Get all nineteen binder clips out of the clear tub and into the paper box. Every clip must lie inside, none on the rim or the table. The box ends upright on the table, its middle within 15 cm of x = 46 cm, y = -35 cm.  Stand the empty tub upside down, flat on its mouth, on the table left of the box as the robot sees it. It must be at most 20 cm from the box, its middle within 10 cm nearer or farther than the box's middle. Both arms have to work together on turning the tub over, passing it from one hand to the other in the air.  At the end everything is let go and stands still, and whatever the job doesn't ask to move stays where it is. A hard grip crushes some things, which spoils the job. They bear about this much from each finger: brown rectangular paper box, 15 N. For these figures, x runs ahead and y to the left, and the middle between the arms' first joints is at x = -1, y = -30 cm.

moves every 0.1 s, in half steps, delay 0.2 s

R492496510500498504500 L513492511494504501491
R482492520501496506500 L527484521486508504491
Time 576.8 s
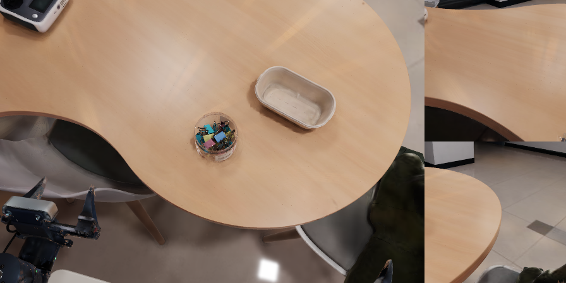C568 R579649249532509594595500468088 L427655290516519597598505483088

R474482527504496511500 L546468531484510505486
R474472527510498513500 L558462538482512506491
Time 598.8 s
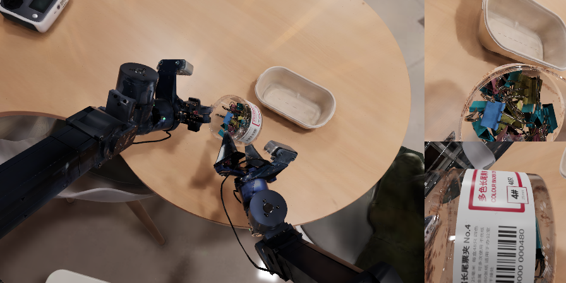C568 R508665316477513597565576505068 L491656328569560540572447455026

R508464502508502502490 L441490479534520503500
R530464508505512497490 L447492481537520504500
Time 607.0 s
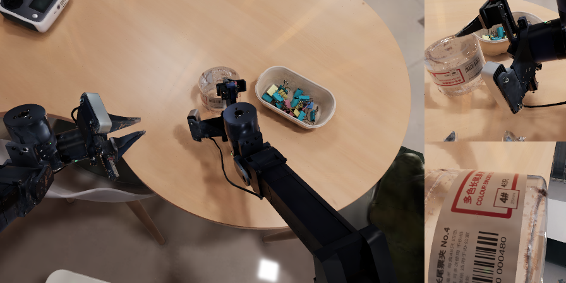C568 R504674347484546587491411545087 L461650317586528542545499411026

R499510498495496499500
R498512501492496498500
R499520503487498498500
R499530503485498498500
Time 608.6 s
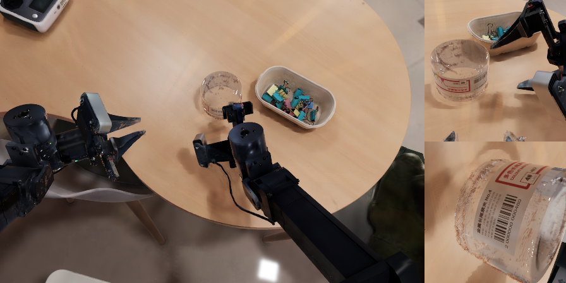C568 R507674329484556581488417555087 L461650317586528542545499411026

R508456455
R505488481
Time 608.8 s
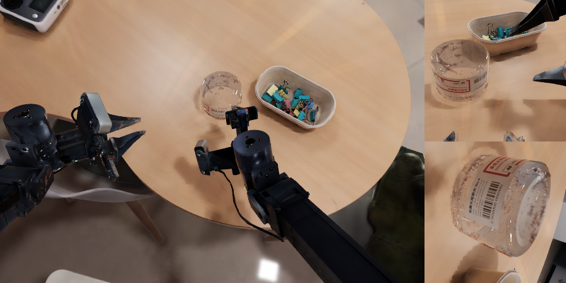C568 R508666323483555582488416554087 L461650317586528542545499411026

R503510493
R501510495
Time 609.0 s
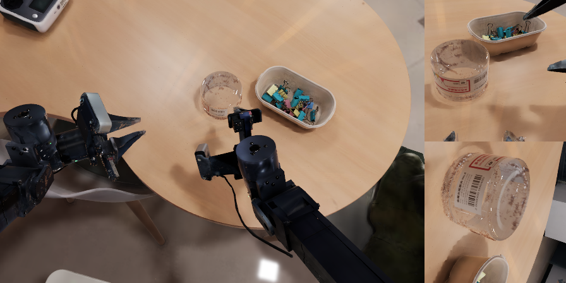C568 R509661320483554583489416553087 L461650317586528542545499411026

R502506496
R501506497
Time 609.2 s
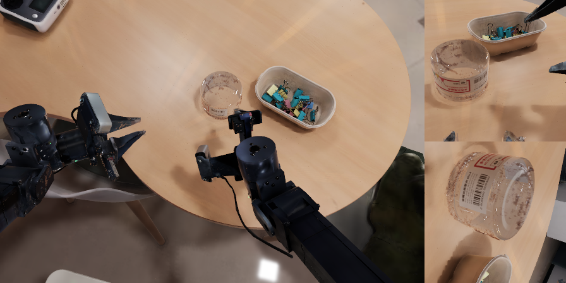C568 R509662320483555582489416553087 L461650317586528542545499411026

R501506497
R501506497
R501506497
R501506497
R501506497
R501504497
hold
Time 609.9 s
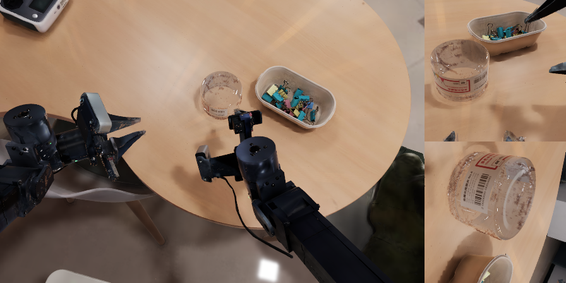C568 R509662320483555582489416554087 L461650317586528542545499411026

hold
hold
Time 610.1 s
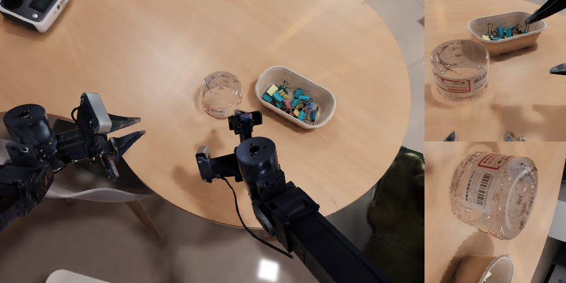C568 R509663320483555582489417554087 L461650317586528542545499411026

hold
hold
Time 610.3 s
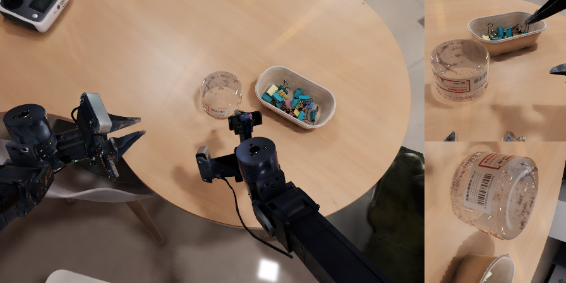C568 R509663319483555582488417554087 L461650317586528542545499411026

hold
hold
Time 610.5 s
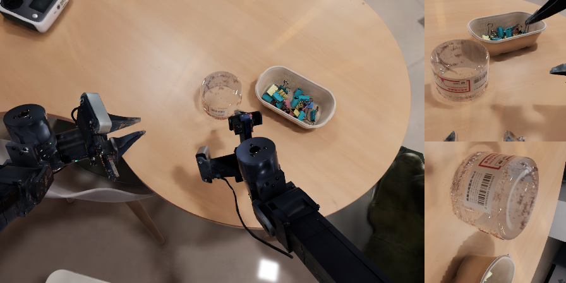C568 R509663319483555582488417554087 L461650317586528542545499411026

hold
hold
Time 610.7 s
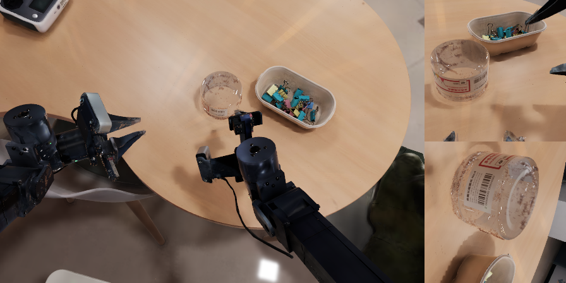C568 R509663319483555582489417554087 L461650317586528542545499411026

hold
hold
